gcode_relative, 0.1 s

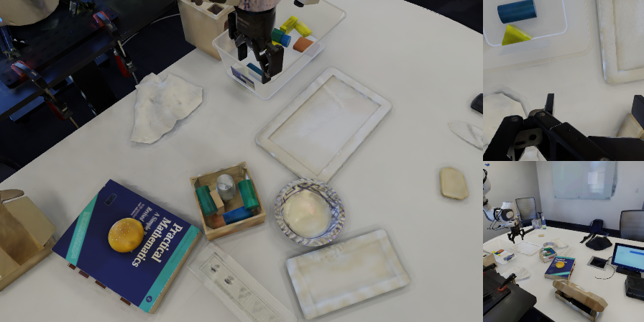R 524 223 176, 2 1 -100, 98 -21 2, 80. Camera 825 -151 684, -30 33 -89, 74 67 0

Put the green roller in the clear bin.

G91 G1 X17.4 Y-22.0 Z-2.9 A-0.2 B-0.2 C-2.1 S80.8
